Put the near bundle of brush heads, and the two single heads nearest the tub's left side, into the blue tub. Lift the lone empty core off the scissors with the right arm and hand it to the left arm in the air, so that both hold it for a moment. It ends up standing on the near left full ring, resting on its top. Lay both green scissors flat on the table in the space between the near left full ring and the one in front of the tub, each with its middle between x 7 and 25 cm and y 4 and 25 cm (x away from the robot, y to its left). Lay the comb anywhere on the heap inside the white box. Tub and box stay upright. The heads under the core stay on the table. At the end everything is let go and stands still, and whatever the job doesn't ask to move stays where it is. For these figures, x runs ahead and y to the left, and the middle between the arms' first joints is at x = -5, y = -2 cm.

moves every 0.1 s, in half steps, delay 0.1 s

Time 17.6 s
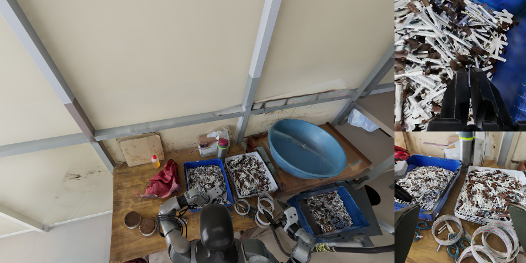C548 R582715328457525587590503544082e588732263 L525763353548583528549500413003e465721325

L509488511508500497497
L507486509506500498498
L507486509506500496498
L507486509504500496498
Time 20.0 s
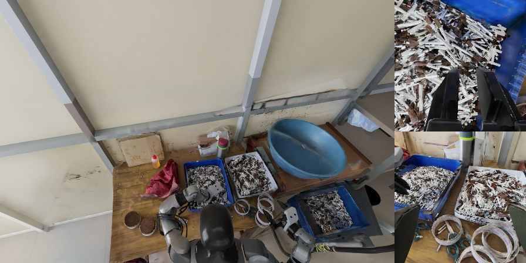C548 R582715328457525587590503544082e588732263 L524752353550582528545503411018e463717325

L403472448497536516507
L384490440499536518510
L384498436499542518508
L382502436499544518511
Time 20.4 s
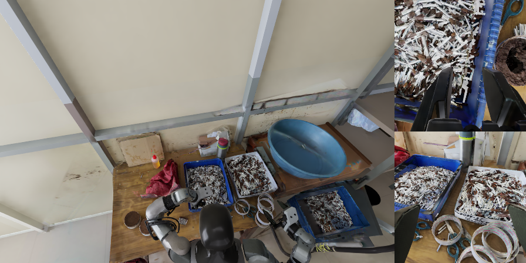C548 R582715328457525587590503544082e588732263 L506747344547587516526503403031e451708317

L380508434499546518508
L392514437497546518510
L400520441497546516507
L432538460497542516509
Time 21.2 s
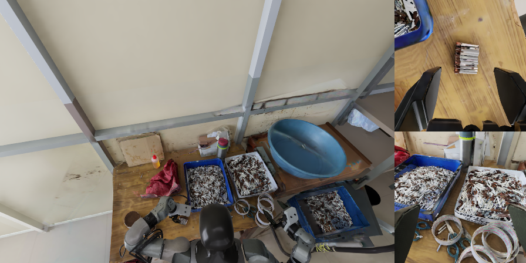C548 R582715328457525587590503544082e588732263 L479757328534594494478502402054e438702293

L490530501500504506500
L488510501
L490508499
L490508497
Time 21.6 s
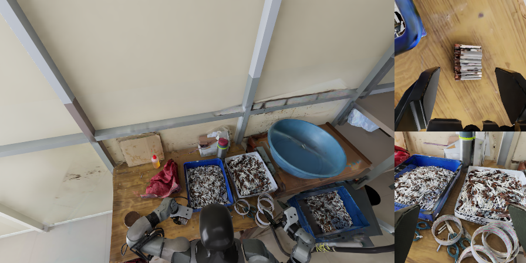C548 R582715328457525587590503544082e588732263 L479761328531595493473502404055e438705296

L490508497
L492506499
L494502500
hold
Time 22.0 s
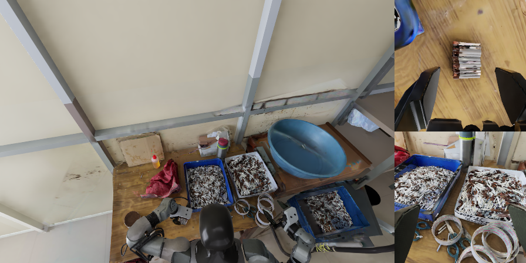C548 R582715328457525587590503544082e588732263 L479762328531595493474501403055e438705296

hold
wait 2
L504516498
L506526498500498502500
L508530499
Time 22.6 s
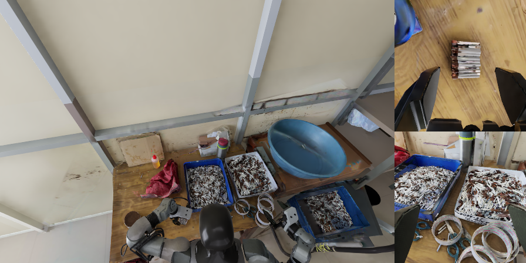C548 R582715328457525587590503544082e588732263 L478763328530595492474500403055e438705296

L504524498500496500500
L504520498
L506516498
L508514501
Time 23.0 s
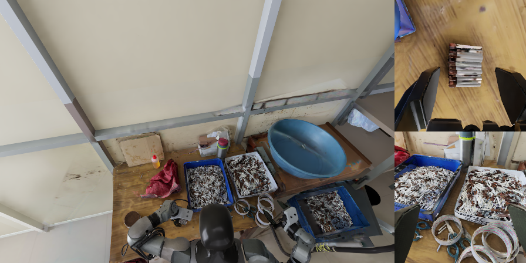C548 R582715328457525587590503544082e588732263 L479768327530595492476500403055e438707297

L506516498
L506516498
L504512500
L502506502502500502464
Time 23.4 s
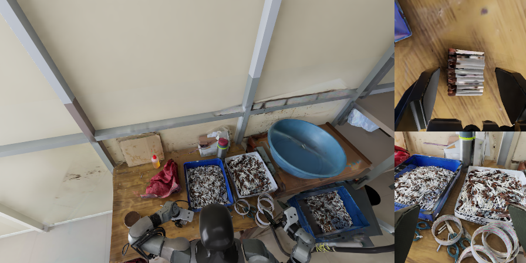C548 R582715328457525587590503544082e588732263 L480770327531595492476500403055e438709298

L500502502502500502464
L500500500500500500479
L502500500500502500486
L502500500500502500486
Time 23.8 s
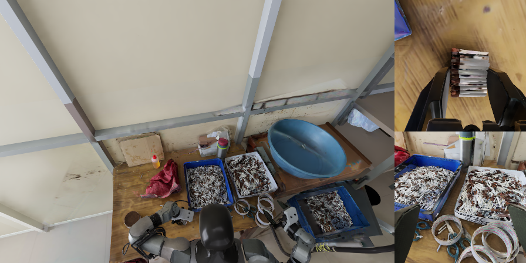C548 R582715328457525587590503544082e588732263 L480771328530595493476500403034e438709299

L502500500500500500486
hold
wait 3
L500472498
L500444498
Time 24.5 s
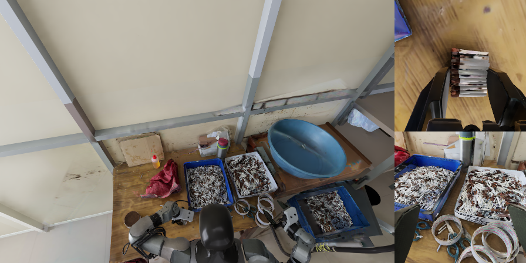C548 R582715328457525587590503544082e588732263 L480770328529595493476501403034e438708298

L504404498500494498490
L506384496500490498490
L512392499498488498490
L518410501496488498490
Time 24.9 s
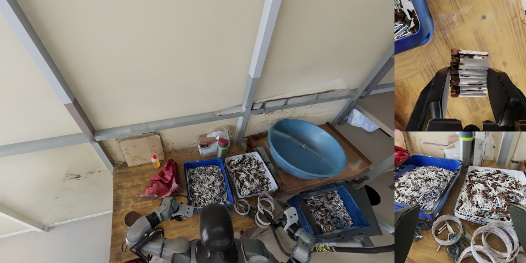C548 R582715328457525587590503544082e588732263 L480757329529596497480503402034e438703296

L541446521496488498490
L560470538496486498490
L582490561496482498490
L589496578498476500490
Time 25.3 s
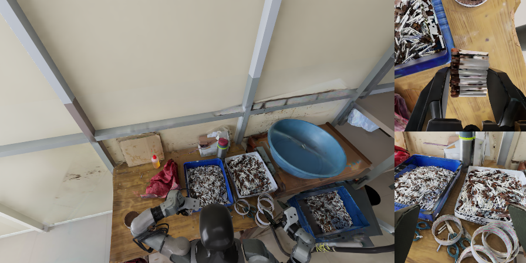C548 R582715328457525587590503544082e588732263 L489745333531595497484501401034e443703307

L595514584498474502490
L592524590500472502490
L577536583504474502490
L563544576504476500490e580538537
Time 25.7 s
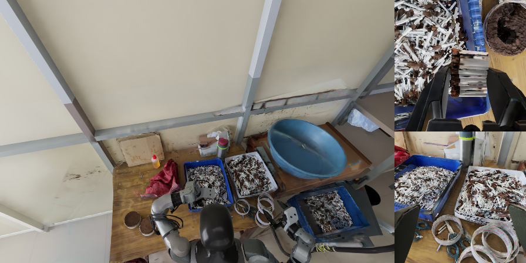C548 R582715328457525587590503544082e588732263 L509749345531595497495498400034e460707324

L535544552504484500490e547540517
L514542535506490500490
L503524522508496499490
L505516512506500498490
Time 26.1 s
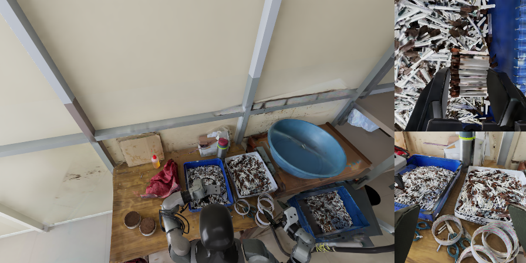C548 R582715328457525587590503544082e588732263 L515758352530595499504497400034e469713328

L505504510506500498490
L505496508
L503492508
L504492506
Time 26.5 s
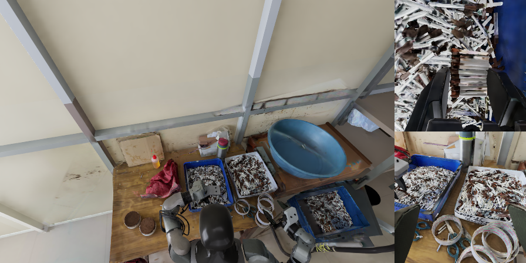C548 R582715328457525587590503544082e588732263 L515760353530595500504499400034e469715328

L504492506
L504492506
L504492506
L502494504
L502496502
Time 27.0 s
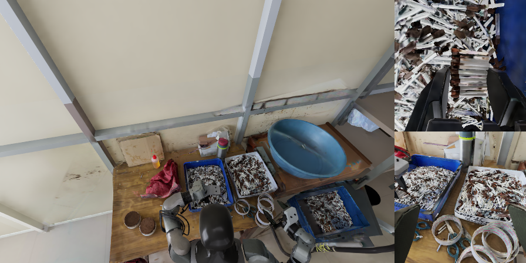C548 R582715328457525587590503544082e588732263 L515760353530595501504500400034e469715328

hold
hold
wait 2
R492518505492492493494 L500500502500500500514
R481538511487482487494 L500500500500500500511
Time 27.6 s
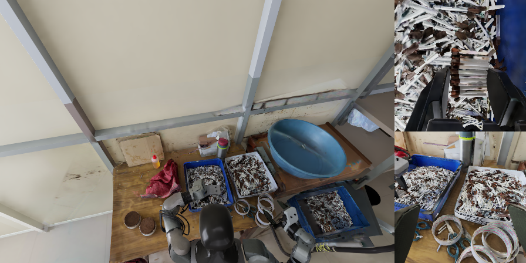C548 R582715328456525586590503544080e589732263 L515760354530595501504500400036e469715328

R471562516477472476488 L500472502500500500506
R465574520472464472490 L500444500
R461586521470460470486 L502424502498498498491
R459592521468460470490 L504424502494498496492
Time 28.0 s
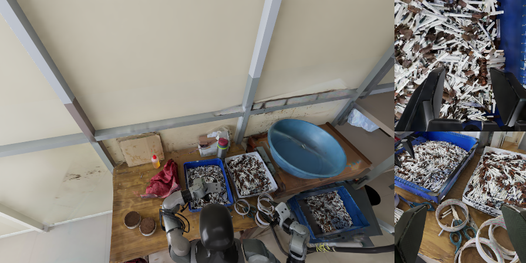C548 R577726331447543573581499559066e591729264 L515752355530595504503503400042e470710328

R459594519468460470486e526462526 L508426505494496494488
R461594517468460470490e530458538 L508428507494496494491
R467582512474460470488 L504458500494498496495
R471570508478462469492 L500486496494500498500
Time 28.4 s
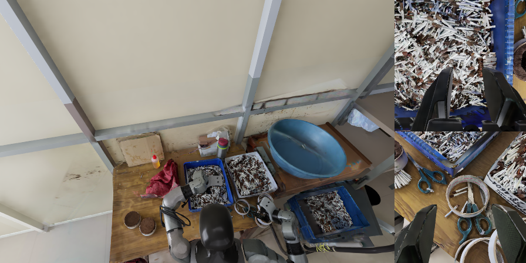C548 R570742334442566547563499578048e595722270 L517738357533594505505504400028e471702328

R478556505482460465491 L498504494494500500500
R482548503484460463494 L498506496
R486544501486458463492 L498506496
R488542499486458463495 L498506496
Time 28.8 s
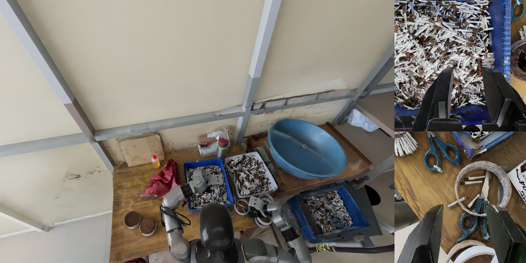C548 R565752334449582524540498592037e598715280 L517737357534594504505503400028e471701328

R488544497484458463493 L498504498
R488546495484458463494 L498504498e498490498
R497536492487476477500 Le498488498
R505524488491490487500
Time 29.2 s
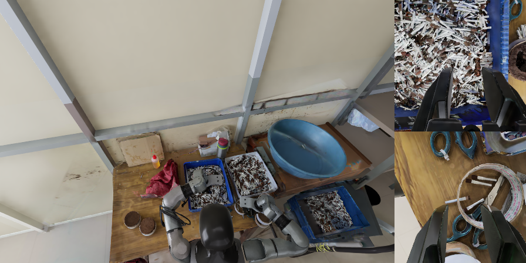C548 R562758335463593508515498599028e598709291 L517738356534594502505501400028e471700328

R506508494
R502498504
R501494508
R501492510
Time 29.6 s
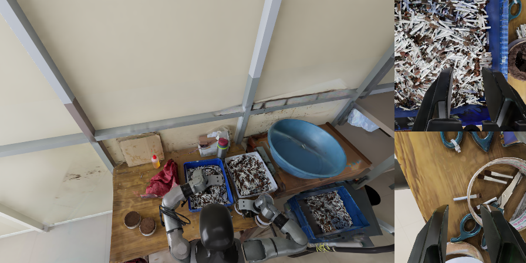C548 R563761333466594502512502599028e598710292 L517738356534594502505500400028e471699328

R501494508
R500494506
R502496504
hold
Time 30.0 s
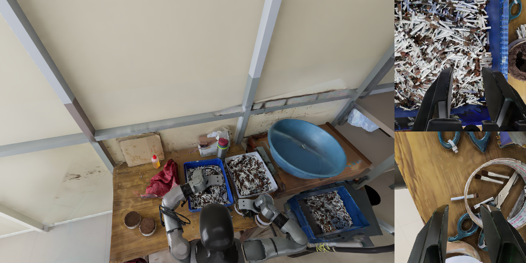C548 R563760334466594504512501599028e598709292 L517738356534594502505501400028e471699328

hold
hold
hold
R494516502
R490528503
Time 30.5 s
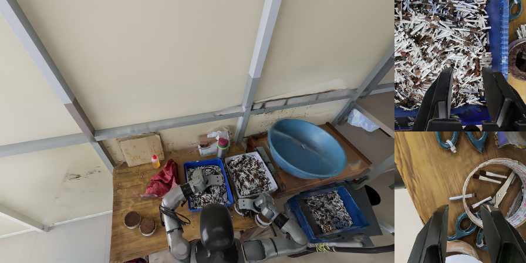C548 R563760334467594504512500599028e598710293 L517738356534594502505501400028e471699328

R488536501
R492530499
R492526499
R492522499
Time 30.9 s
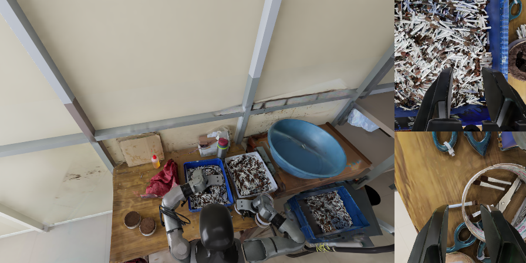C548 R561764335466594504512500599028e597713294 L517738356534594502505501400028e471699328

R492520499
R494516500
R494516500
R492514497
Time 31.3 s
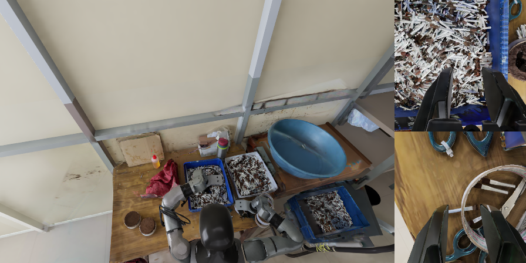C548 R561767335467594504512500599028e597715295 L517738356534594502505501400028e471699328

R492514497
R494510500
R494508500498500502472
R494504500500500502472
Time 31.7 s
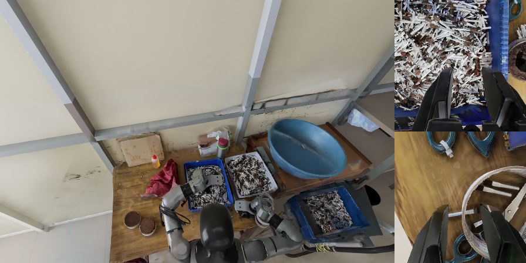C548 R560769335467594504513500599021e596716295 L517738356534594502505501400028e471699328

R494504498500500502487
R494502496
R494502496
R494500496
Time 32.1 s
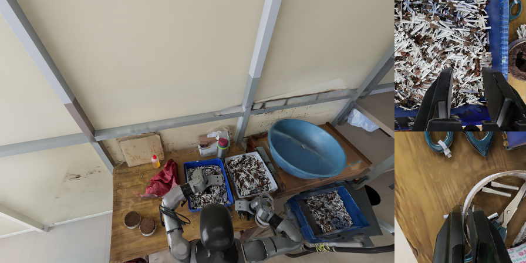C548 R560769335467594504513500599004e596717295 L517738356534594502505501400028e471699328

R496500498
hold
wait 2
R514474495
R529448492
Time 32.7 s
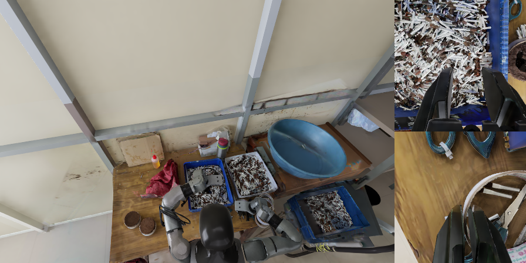C548 R560769335467594504513500599004e597715294 L517738356534594502505501400028e471699328

R526412494
R514390501
R490398503502496502496
R472416504
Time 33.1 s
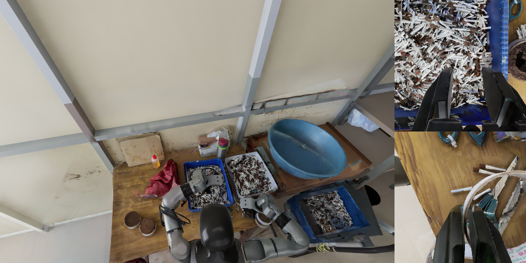C548 R565755334467594504513500599004e598707292 L517738356534594502505501400028e471699328

R436454502500494502496
R414488496494492500496e477512577
R390512493490490497496
R388526489486492493496
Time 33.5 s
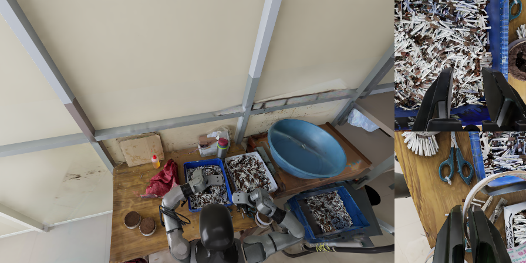C548 R550744336463593506505496600004e594706302 L517738356534594502505501400028e471699328

R386526493489494491497
R392520503495496490497
R403516508497498492497
R415514514501500492497
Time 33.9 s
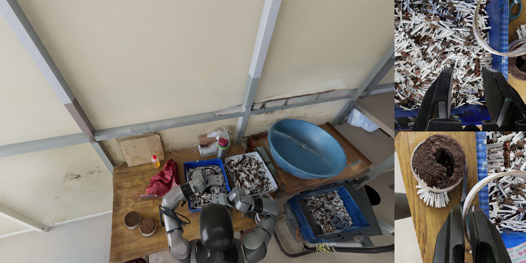C548 R526747334464593497494501600004e579710322 L517738356534594502505501400028e471699328

R453508515502504494497
R485504511500504496497
R506502506498504496497
R502498506
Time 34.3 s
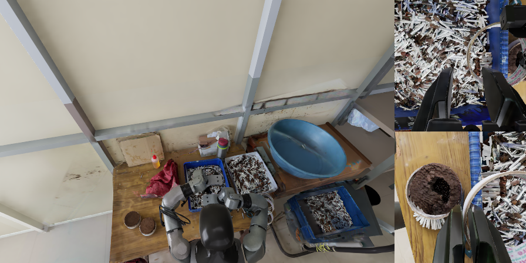C548 R518748335466594497494501600004e568710328 L517738356534594502505501400028e471699328

R500498506
R500498506
R500498506
R500498504
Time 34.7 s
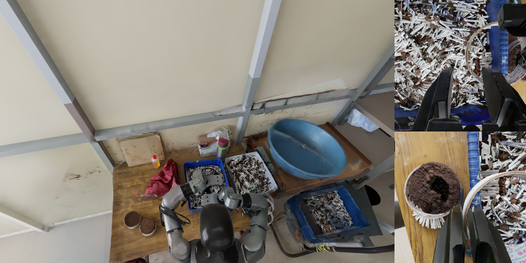C548 R518748336467594497495501600004e568710328 L517738356534594502505501400028e471699328

hold
hold
hold
L508514501
L516524501
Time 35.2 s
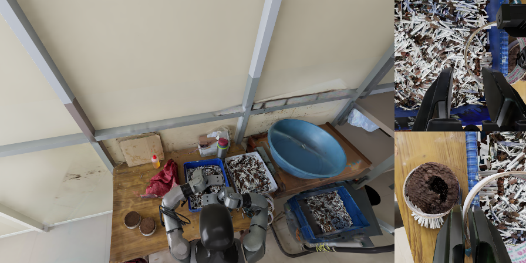C548 R518748336467594497495501600004e568710328 L517738356534594502505501400028e471700328

L518530499
L514522501
L510518501
L508516501
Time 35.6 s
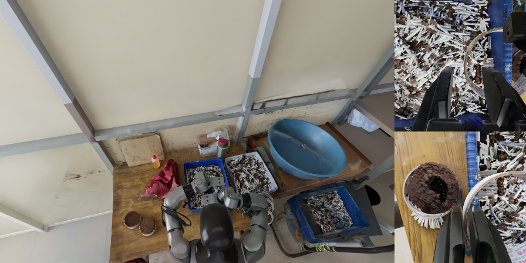C548 R518748336467594498495501600004e568710328 L519742356534594502505501400028e473702329

L508516499
L508516499
L508516499
L508514501
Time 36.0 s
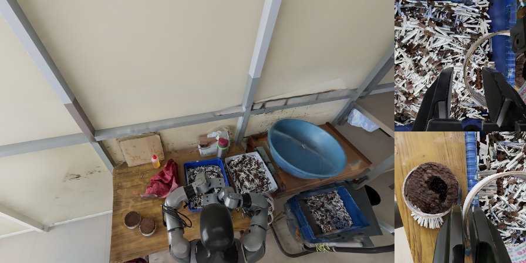C548 R518748336467594498495501600004e568710328 L520745356534594502505500400028e474704329

L506510500500500500472
L502504502500500500472
L500502500500500500487
L502502496
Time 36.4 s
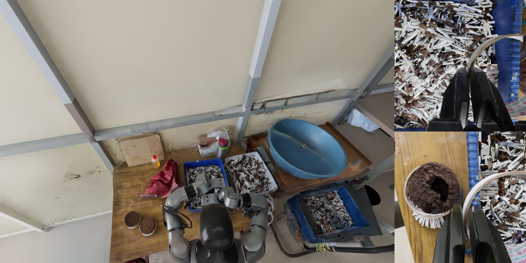C548 R518748336467594497494501600004e568710328 L521746357534594503506501400003e474705329

L502502496
L502502496
L502502496
L502502496
L502502496
hold
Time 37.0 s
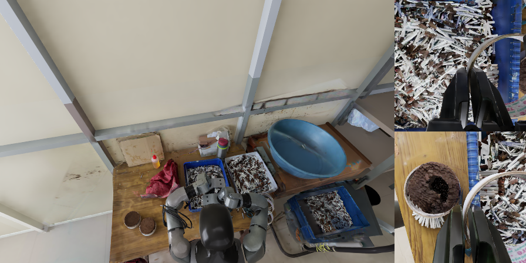C548 R518748336467594497494501600004e568710328 L521747357534594503505501400003e474705329

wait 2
R500500500502502500539
R500500500502502500539
R498498494498500502527
R499500490496496502508 L498496506
R499500492 L498496506
